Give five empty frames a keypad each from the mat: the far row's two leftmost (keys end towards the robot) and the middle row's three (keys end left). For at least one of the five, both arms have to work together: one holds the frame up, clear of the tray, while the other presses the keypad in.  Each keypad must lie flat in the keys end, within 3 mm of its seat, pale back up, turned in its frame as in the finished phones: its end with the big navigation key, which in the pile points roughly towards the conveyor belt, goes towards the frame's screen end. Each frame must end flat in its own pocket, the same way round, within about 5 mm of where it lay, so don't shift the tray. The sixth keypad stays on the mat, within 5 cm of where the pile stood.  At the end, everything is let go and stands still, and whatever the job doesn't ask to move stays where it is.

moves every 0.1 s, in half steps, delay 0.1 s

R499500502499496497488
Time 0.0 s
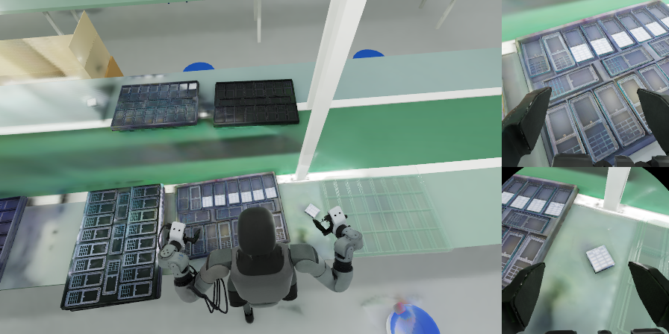C560 R565756335461558572590507543082e571750270 L428757320524557579596499471082e435756262

R501500503499492497488
R500504507499480490493
R499508509500470486500
R499518513500454478500e525460495
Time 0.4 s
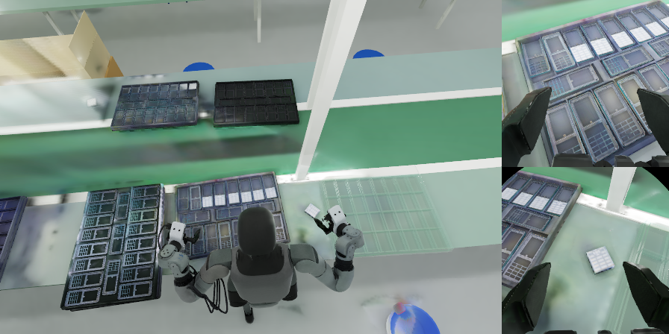C560 R564756335458559568586504550071e572749271 L428757320524557579596499471082e435756262

R501524517498446473500e531450501
R494528520500432471500
R494530525502426471500
R499536521500424467500
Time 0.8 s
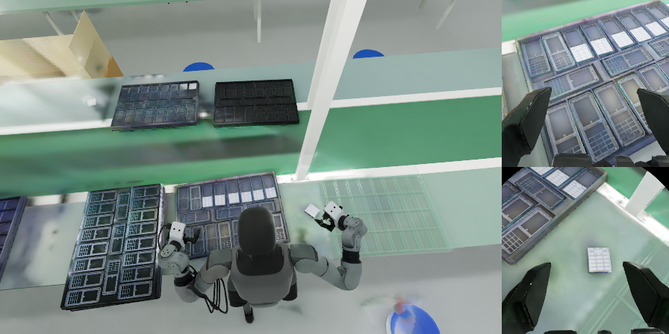C560 R564761338447568551564492577071e577741273 L428757320524557579596499471082e435756262

R503540521498424463500e528454561
R503544518498424463500e522450566
R503542518497424465500
R498542518498424470500
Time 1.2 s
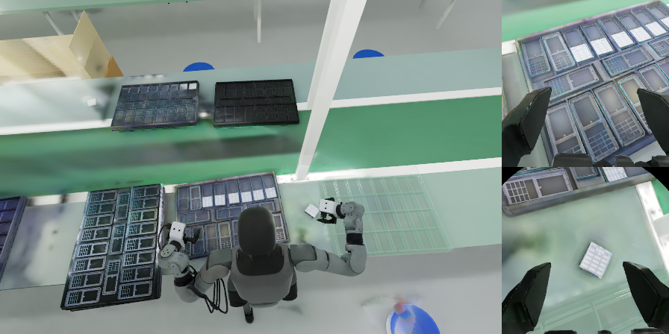C560 R564767342446581524518484597071e581735285 L428757320524557579596499471082e435756262

R506548516497424465500
R509552513493424462500
R510554511493424462500
R513558506492428464500
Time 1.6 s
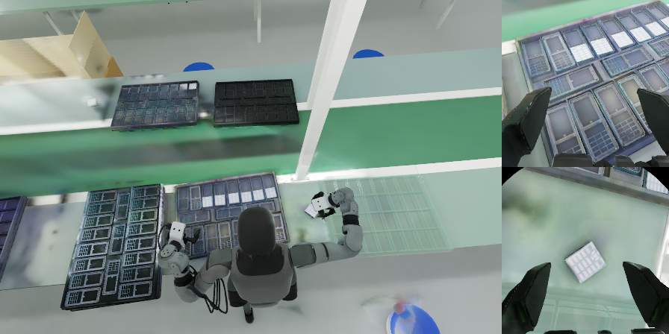C560 R563774347457590502468483593071e580731300 L428757320524557579596499471082e435756262

R516558505492432464500
R515554503493444470500
R514550504496454473500
R514540504497472482500
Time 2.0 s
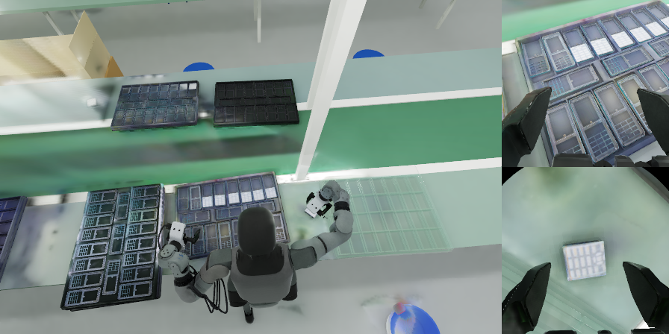C560 R564784349477596486432495573071e575731313 L428757320524557579596499471082e435756262

R512530508500484488500
R510516506503494495500e493488515
R505506508e498482511
R501500506
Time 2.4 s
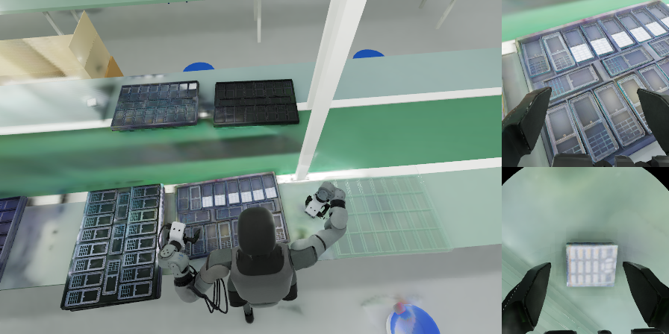C560 R566790349486598483425501566070e571733317 L428757320524557579596499471082e435756262

R497498505
R496492509
R497490512
R497490512
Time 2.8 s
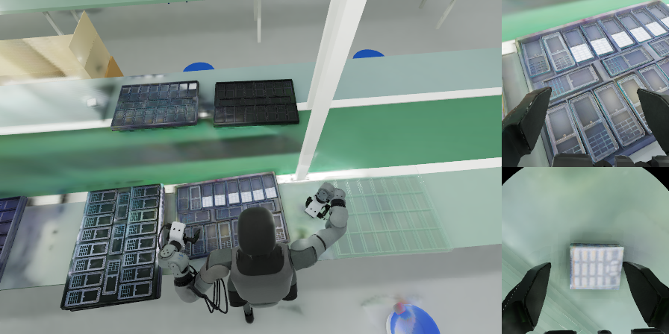C560 R566791348486597482425501566070e572732317 L428757320524557579596499471082e435756262

R499492509
R498496503
hold
hold
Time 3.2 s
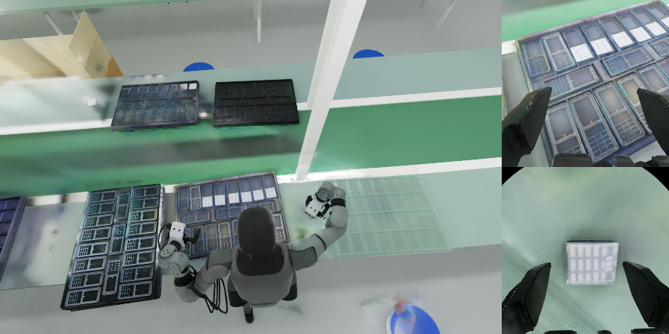C560 R565790349485598483425500566070e571732317 L428757320524557579596499471082e435756262

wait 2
R500504504
R498508506
R500510507
R503510502
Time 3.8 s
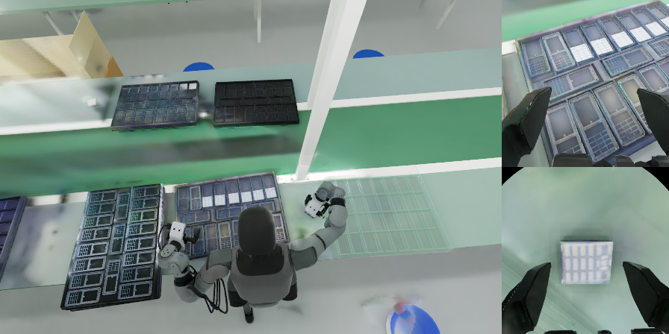C560 R564790351484598484425498566070e570732318 L428757320524557579596499471082e435756262

R504516500
R506522499
R504522498
R508520495
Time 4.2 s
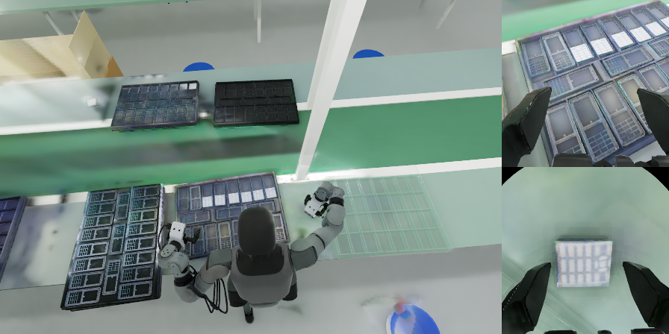C560 R564792351484597485425498566070e569733320 L428757320524557579596499471082e435756262

R506516494
R505512496
R503508495e496494507
R503508495
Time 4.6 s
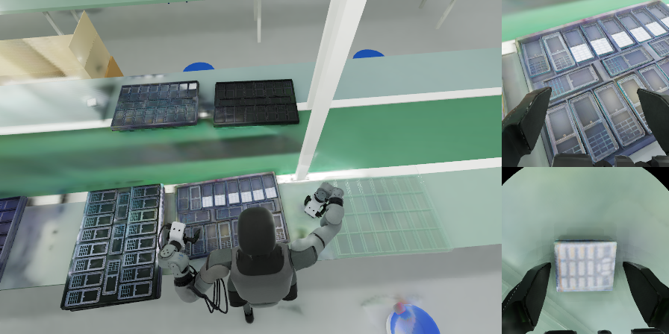C560 R565794351484598485425498566070e568734321 L428757320524557579596499471082e435756262

R503506495
R499506497
R499502497
R500502496
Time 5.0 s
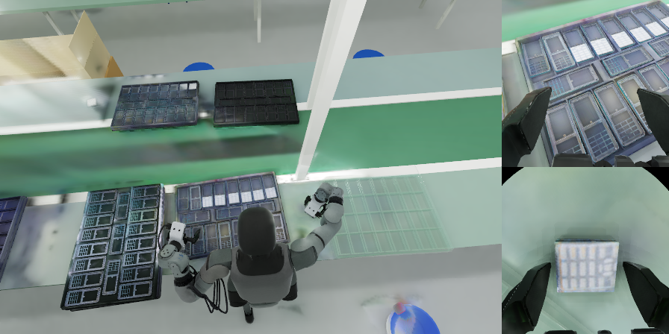C560 R565795351485598485425499566070e568733321 L428757320524557579596499471082e435756262

hold
hold
hold
hold
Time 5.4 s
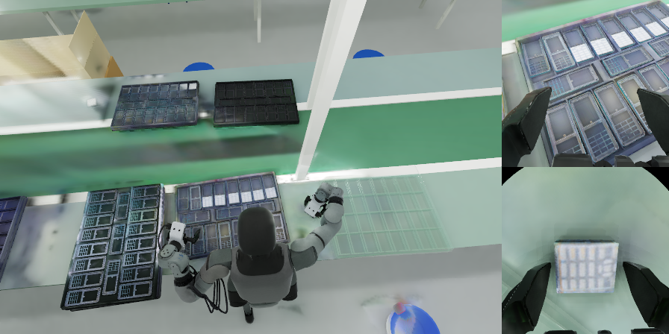C560 R565795351485598484425499566070e568733321 L428757320524557579596499471082e435756262

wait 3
R500500500500500500470
R500500500500500500470
R500500500500500500483
R500500500500500500489
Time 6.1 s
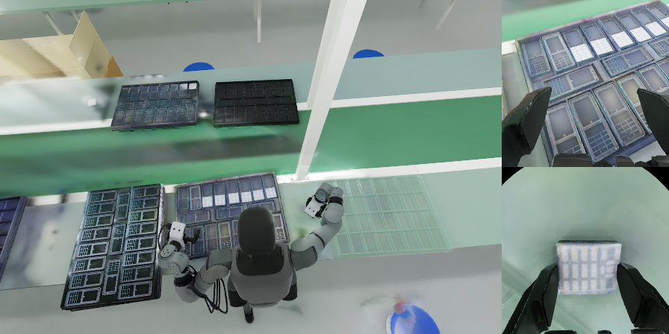C560 R565795351485598484425499566052e568733321 L428757320524557579596499471082e435756262

R500500500500500500489
R500500500500500500489
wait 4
R500496500
R500490500
R499480502
R499474502
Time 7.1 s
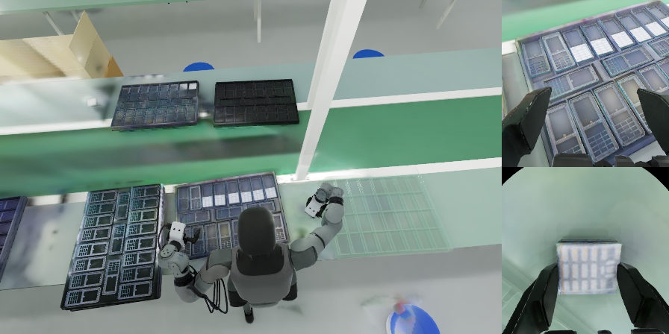C560 R565794351485598484425500566052e569732320 L428757320524557579596499471082e435756262

R494472501500512500490
R491472503501524503490
R478474505500542504490
R467476510500554507490
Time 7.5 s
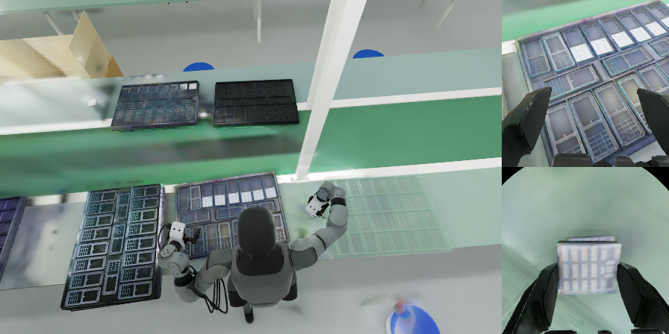C560 R566790350485598484432501573052e572730317 L428757320524557579596499471082e435756262

R444476509497568512490
R421478511496578517490e516472479
R394482513496584521490e509478489
R376488511495586523490
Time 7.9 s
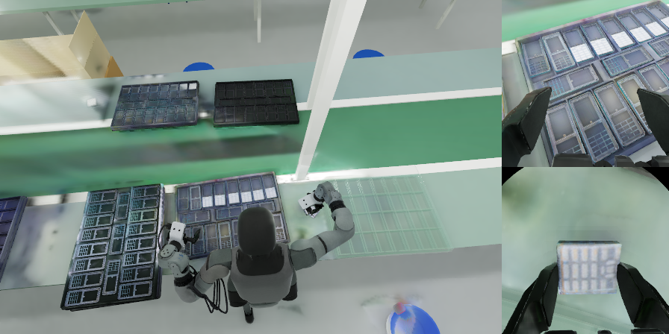C560 R556786351474596491468500595052e576726312 L428757320524557579596499471082e435756262

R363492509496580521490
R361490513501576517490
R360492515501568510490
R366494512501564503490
